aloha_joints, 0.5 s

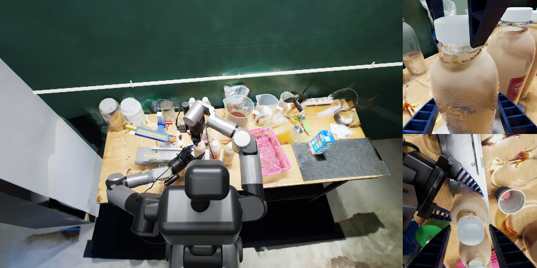R joints -111 -27 76 -59 -103 94 -109, 425 8 236, 0 0 -100, 97 -23 0, 55. L joints -39 59 -70 -114 -56 22 -20, 423 7 133, 65 -73 -20, -74 -67 1, 72. Camera -181 -18 1344, 51 1 -86, -1 -100 -2
[-0.673, 1.031, -1.215, -1.993, -0.983, 0.388, -0.345, 0.70, -1.942, -0.473, 1.330, -1.024, -1.800, 1.639, -1.903, 0.54]

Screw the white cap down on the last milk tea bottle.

[-0.673, 1.032, -1.215, -1.993, -0.984, 0.388, -0.345, 0.55, -1.939, -0.477, 1.332, -1.028, -1.803, 1.636, -1.901, 0.20]
